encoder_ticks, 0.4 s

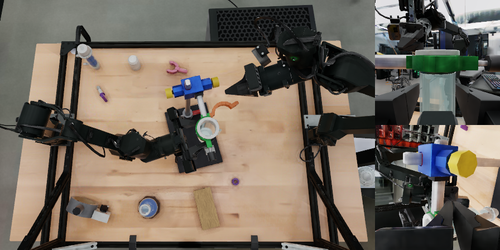R joints -21 67 68 -31 -27 67, 58 -106 334, -13 87 -47, 21 -44 -87, 0. L joints -11 112 52 77 -27 -171, -30 -52 270, 27 -93 25, -96 -29 -1, 46. Camera -160 -3 949, 21 1 -98, 0 -100 -1
1809,2810,2817,1695,1740,2809,0,1919,3326,2645,2921,1737,105,46

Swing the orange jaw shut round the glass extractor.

1806,2851,2847,1596,1710,2814,0,1919,3326,2645,2921,1737,105,0
